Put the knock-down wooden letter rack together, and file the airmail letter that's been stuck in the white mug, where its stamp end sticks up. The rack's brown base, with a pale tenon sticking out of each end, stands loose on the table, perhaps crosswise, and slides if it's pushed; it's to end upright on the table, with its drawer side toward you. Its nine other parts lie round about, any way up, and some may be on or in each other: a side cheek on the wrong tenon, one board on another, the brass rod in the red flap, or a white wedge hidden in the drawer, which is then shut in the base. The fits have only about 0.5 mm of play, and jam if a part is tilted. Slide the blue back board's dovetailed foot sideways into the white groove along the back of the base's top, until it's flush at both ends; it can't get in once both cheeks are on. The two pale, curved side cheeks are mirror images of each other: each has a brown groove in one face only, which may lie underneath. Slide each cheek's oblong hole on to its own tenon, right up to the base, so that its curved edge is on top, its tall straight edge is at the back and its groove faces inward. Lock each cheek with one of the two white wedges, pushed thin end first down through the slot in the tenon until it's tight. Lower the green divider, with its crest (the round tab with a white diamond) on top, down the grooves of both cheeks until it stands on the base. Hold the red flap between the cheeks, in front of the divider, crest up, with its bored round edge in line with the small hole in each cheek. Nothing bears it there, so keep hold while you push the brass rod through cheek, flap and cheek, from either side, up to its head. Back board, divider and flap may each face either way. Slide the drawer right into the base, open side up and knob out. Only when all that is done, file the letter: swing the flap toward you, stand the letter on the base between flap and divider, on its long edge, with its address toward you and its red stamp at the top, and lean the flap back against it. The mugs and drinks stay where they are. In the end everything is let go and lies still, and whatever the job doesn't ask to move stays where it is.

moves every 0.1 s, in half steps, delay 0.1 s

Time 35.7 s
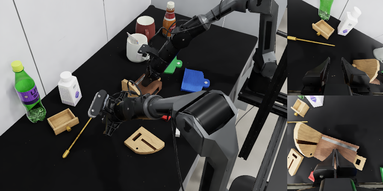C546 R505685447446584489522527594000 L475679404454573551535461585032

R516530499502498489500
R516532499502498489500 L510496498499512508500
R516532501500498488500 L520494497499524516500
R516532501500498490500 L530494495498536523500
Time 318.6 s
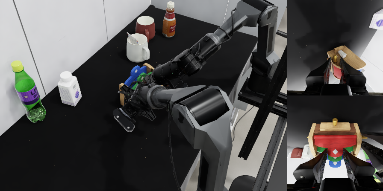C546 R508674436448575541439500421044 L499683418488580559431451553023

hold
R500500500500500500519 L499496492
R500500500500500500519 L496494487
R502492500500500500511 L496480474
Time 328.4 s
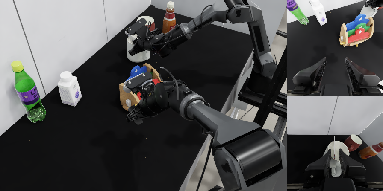C546 R497669496458544579575467558021 L502665395467583545581499559055

R494502499 L503508554497490496500
R495502497498500500495 L503510554495488497500
R495502497498500500495 L504510552495488497500
R497502496498500500495 L504508552495488497500
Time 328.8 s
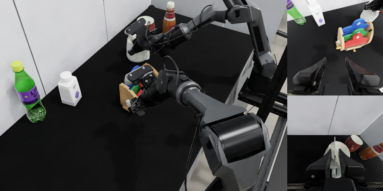C546 R496669497458544579575467558018 L503666404466584543577498564055

R499502496498500500495 L504508552496488499500
R500502498498500500495 L504510552494488499500
R500502498498500500495 L504510552494490499500
R500502498498500500495 L504510552494490499500
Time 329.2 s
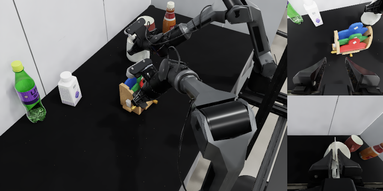C546 R496669497458544579575467558011 L504668413465585540573498568055

R500502498498500500495 L504508552496488499500
R500500498500500500495 L504510552496488499500
L504508550496488499500
L504510550493488497500
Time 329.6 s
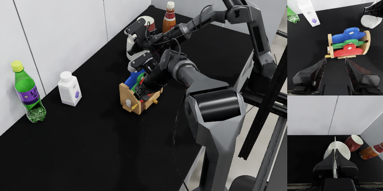C546 R496669497458544579575468558003 L505670423465586536569498573055

L504510550493488497500
R500500500500500500509 L506510550493488497500
L510512549495488497500
L509512545495490497500
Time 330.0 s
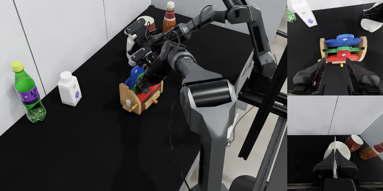C546 R496669497458544579575468558003 L506671431464587532565499576055

L507514541495490497500
L503514528495492497495
L499514518498494498495
L500512510
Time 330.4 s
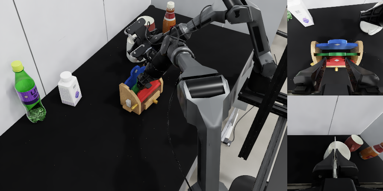C546 R496669497458544579575468558003 L506673436464588530562499578052

L499508506
L499502506500498500495
L499500506500498500495
L499498504500498500495
